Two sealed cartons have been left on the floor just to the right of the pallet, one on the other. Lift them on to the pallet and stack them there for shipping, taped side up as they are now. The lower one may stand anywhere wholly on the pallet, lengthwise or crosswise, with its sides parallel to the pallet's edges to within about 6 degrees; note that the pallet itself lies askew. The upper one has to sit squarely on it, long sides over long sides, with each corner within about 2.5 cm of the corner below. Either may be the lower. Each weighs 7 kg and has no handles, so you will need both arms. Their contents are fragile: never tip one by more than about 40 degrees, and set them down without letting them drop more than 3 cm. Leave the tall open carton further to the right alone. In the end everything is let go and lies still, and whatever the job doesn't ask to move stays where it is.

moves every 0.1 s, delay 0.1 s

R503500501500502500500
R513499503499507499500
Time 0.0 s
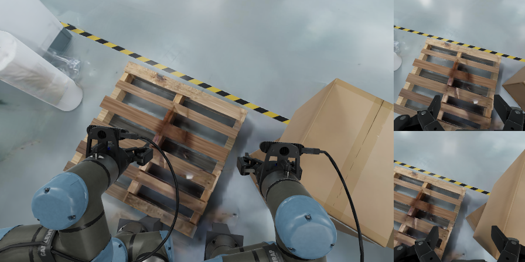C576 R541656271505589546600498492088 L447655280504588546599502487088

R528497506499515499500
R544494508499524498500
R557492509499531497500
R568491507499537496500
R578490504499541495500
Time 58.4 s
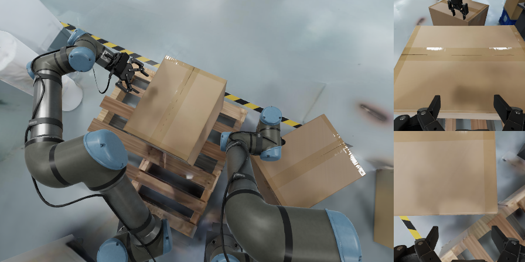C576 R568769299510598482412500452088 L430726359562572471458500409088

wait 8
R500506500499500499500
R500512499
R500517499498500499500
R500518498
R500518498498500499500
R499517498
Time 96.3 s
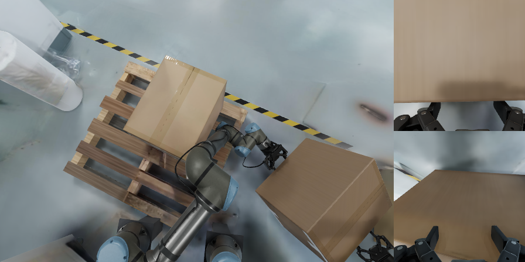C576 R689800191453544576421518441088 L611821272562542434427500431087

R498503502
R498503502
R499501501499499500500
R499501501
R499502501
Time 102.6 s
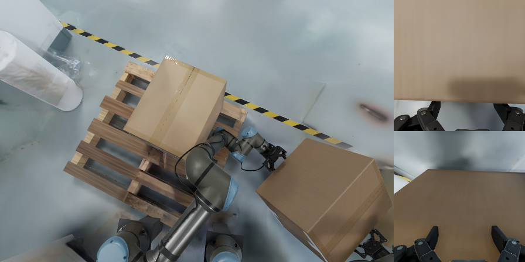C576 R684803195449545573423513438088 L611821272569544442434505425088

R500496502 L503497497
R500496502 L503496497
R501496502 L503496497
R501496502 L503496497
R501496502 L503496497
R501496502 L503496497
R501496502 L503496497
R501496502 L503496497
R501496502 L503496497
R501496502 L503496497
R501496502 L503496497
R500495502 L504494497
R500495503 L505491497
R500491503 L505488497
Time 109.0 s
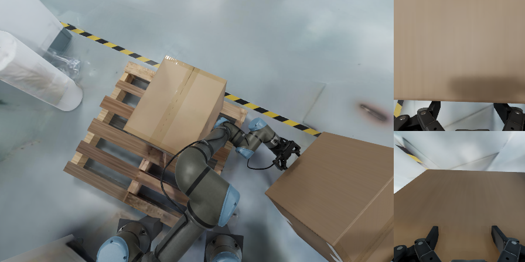C576 R686757195449547572423513437088 L613777271569543442434505425088

R500485504 L504482497
R499485505 L504482498
R498484506 L502482499
R497482506 L501480499
R497482506 L501479499
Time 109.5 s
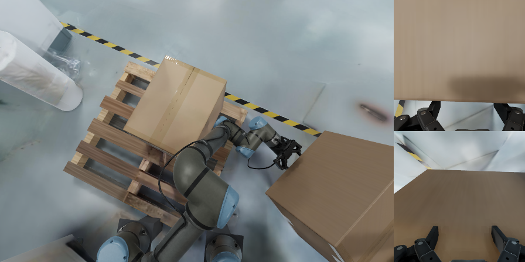C576 R685753196449547572423513437088 L612773272569543442434505425088

R497482506 L502479499
R497483506 L502480499
R497483506 L501480499
R497483506 L501480499
R497482506 L501479499
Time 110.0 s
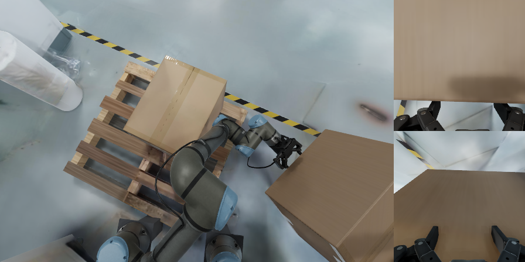C576 R684748196449547572423513437088 L611768272569543442434505425088

R498482506 L502480499
R497482506 L501480499
R497483506 L501480499
R498485506 L502482499
R497487507 L501484500
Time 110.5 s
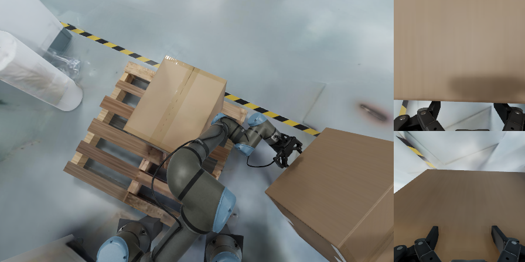C576 R683743197449547572423513437088 L610763273569543442434505425088

R494488508 L498485501
R492487509 L496484502
R493487509 L496485502
R493487510 L496485502
R493487510 L496485502
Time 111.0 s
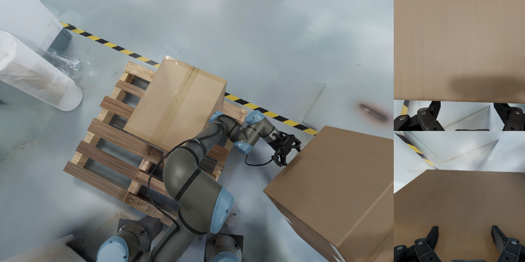C576 R680741199449547572423513437088 L607761275569543442434505425088

R493486510 L496485502
R493486509 L496485502500500498500
R493487509 L496486502
R493487509 L496486502
R493487509 L496485503
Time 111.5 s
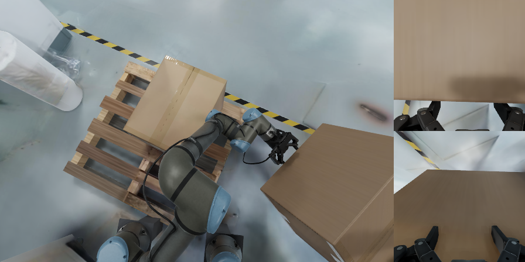C576 R677738201449547572423513437088 L603758277569542442434505425088

R493487510 L495485503
R495489508 L497487502
R495490508 L497488501
R494491509501500499500 L497489501
R492490511 L495489503500499499500
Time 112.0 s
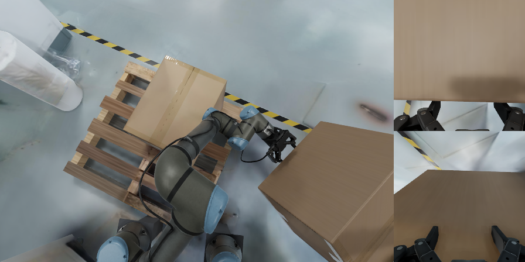C576 R674736203449547572424513437088 L600756279570542442434505425088

R492490511 L495490503
R492490510500499500500 L494490503
R491490510 L494488503
R491490510 L494488503
R491491510 L494489503
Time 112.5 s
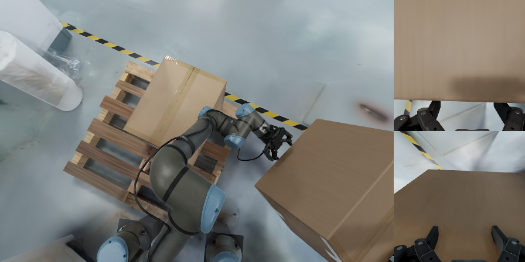C576 R670734206448548571424514436088 L595754281570542442435504424088

R492491510 L495490503
R492491510 L494490503
R492491510 L494490503501499498500
R492491510501499501500 L494490504
R494491509 L497490503
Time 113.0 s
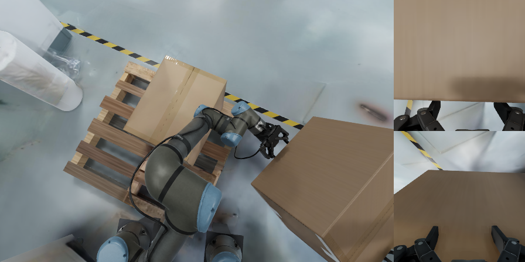C576 R666733209448548571425513436088 L591753283571542443436505424088

R494491509 L497490503
R493492509 L496490503
R492491510 L494490503
R492491510 L494490503
R493491510 L494490503500499499500
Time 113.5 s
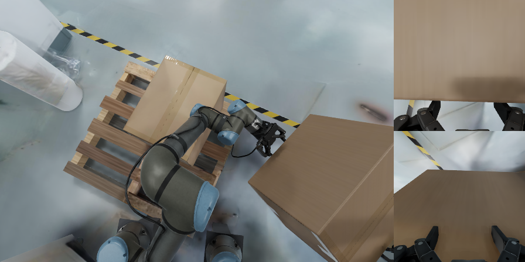C576 R663732212447547570425513435088 L588751286571542444436505423088

R492491511501499500500 L494491503
R493490511 L494491503
R492491510 L494490504
R491491510 L494490503
R492491510 L494490503
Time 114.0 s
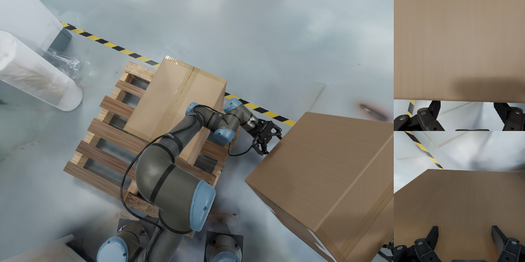C576 R660730215446547570426513434088 L583750288572542444437505423088

R492491511 L494491503501499499500
R492491511 L494491503
R494492509501500500500 L496492502
R494491509 L496491502
R494491509500499500500 L496491502
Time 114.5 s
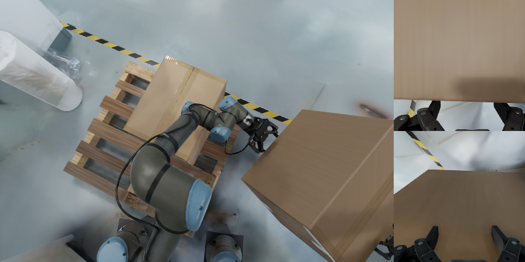C576 R657729217446547570426513434088 L579749290572542445438505422088

R492490511 L494490504
R492490510 L494491504500499499500
R491491510 L494491504
R492491510501499500500 L494491503
R492491511 L494489504
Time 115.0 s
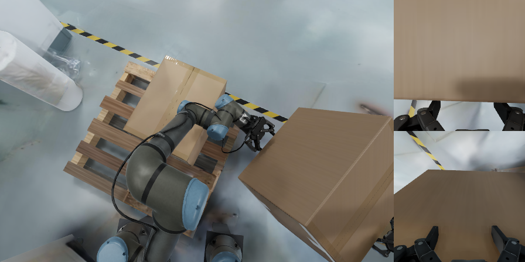C576 R653727220445547569427513433088 L575747292573542446439505421088

R492491510 L494490503501499499500
R492490510 L494491503
R492491510 L494491503
R492490511501499500500 L494490504
R492490511 L493491504
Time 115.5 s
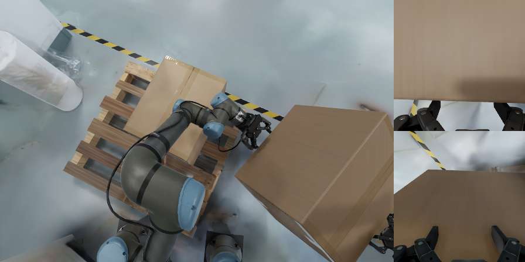C576 R650726223444547568428513432088 L571746294574542447440505420088

R495491509 L496492502
R494492508 L496492502500499499500
R494492509 L496491502
R492490510 L494491504
R492490510500499500500 L494490504
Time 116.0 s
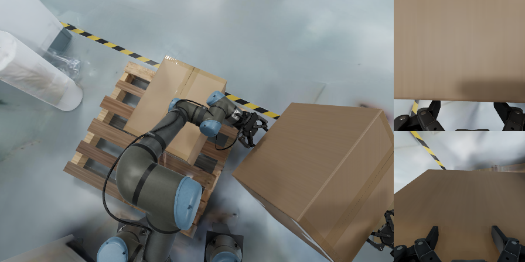C576 R647724226444547568429514431088 L567744296574542448440505420088

R492490510 L494491504501499499500
R492491511 L494490504
R491491510 L494491504
R492491510501499500500 L493490504
R492490510 L493491503500499499500
